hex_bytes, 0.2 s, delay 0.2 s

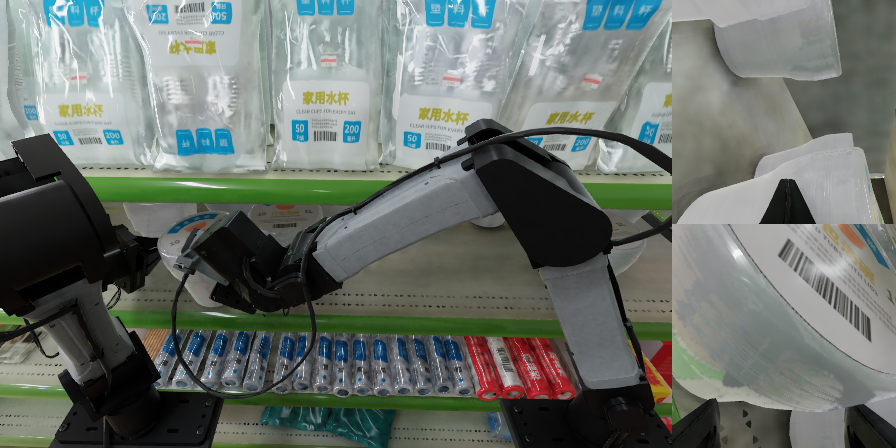R -167 406 454, -46 48 74, 40 -64 66, 62. L -311 403 517, 49 22 84, 32 -95 6, 0. Camera 512, 0 57 82, 100 0 0

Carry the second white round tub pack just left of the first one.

7E280972381B80F80B5D67738B57C07C27E980CFFF
